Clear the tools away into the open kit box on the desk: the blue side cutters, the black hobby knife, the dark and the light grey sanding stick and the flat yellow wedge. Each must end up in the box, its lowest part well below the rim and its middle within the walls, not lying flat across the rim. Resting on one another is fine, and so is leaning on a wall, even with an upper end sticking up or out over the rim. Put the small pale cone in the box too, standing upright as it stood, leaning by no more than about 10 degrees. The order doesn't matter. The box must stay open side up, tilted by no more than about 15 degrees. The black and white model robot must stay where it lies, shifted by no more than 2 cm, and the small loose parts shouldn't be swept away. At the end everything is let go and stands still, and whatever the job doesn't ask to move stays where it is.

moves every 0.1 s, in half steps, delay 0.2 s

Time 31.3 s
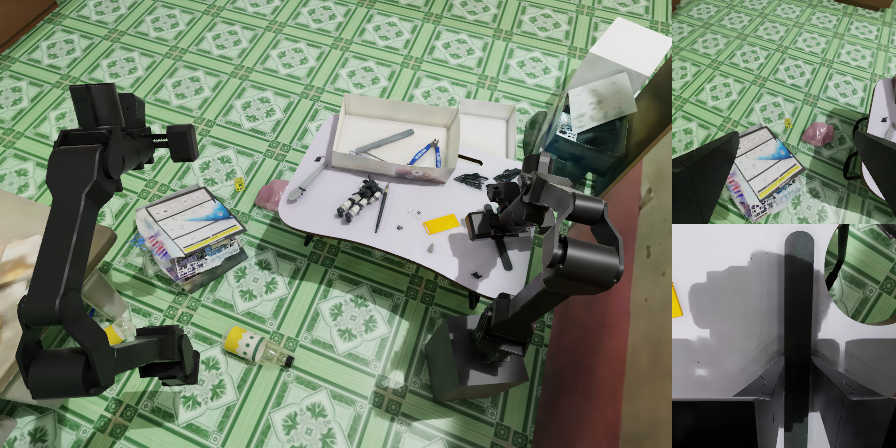C561 R590714364499599517599499510016 L413645379498564577600498504086

hold
R500496497498500501506
R500490500
R499480498
R499472498
R499468496
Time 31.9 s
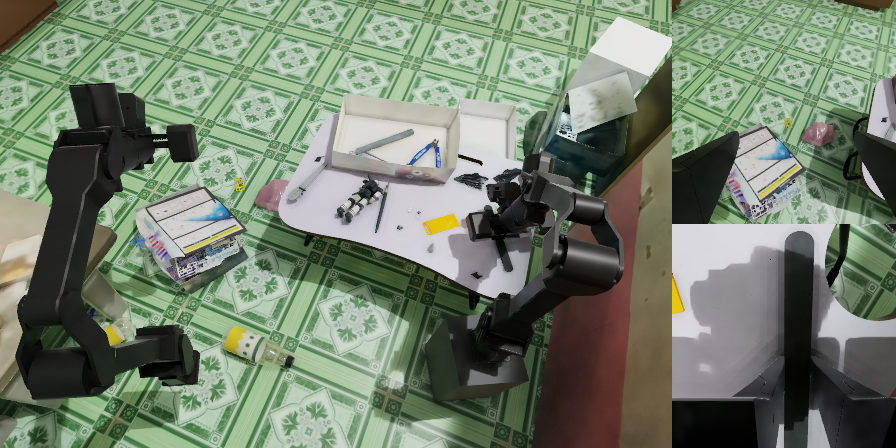C561 R590712363499599516599500510016 L413645379498564577600498504086

R498470494
R498470494
R500470493
R499470496
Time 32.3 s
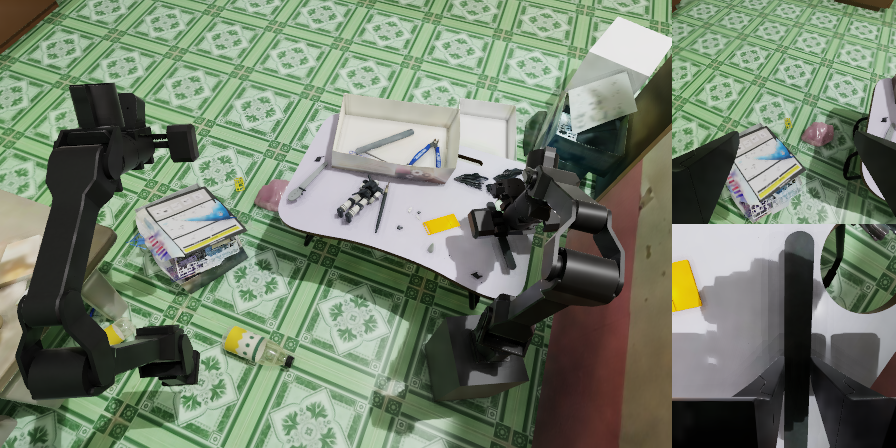C561 R589707362499599516600500510016 L413645379498564577600498504086

R498468497
R499480498
R500490500
hold
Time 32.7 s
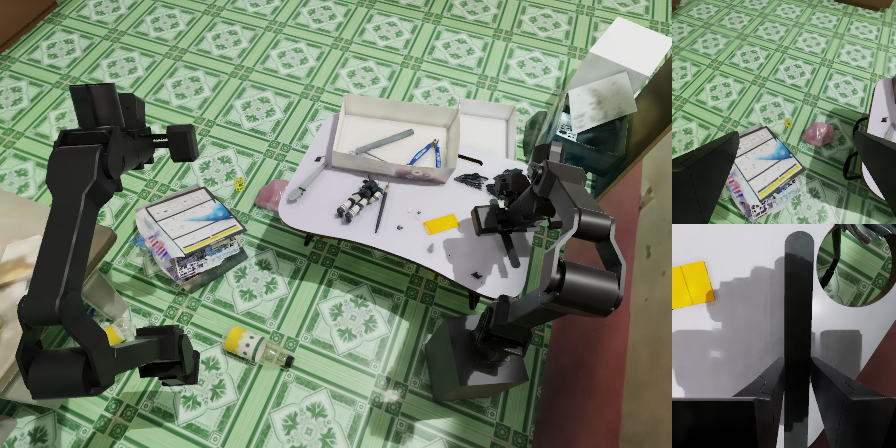C561 R589702361499599516600500510016 L413645379498564577600498504086

hold
R499496508502498499500
R498492521503490498500
R495484541505478496500
R490476557506468495500
